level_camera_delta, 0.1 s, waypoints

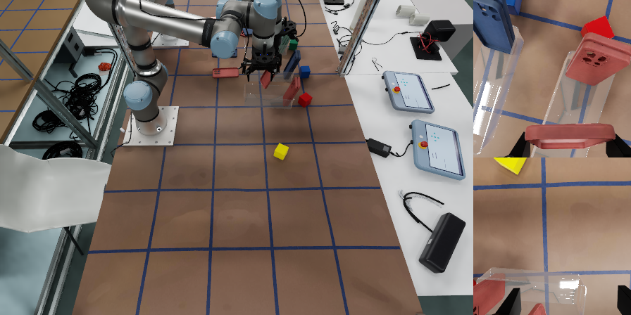R 86 737 794, 0 100 0, -100 0 -1, 88. L 164 786 951, 15 99 2, 26 -2 -97, 72. Camera 1006, -1 87 50, 100 1 0

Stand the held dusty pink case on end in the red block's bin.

R501500497499500500500 L520503475505532482478
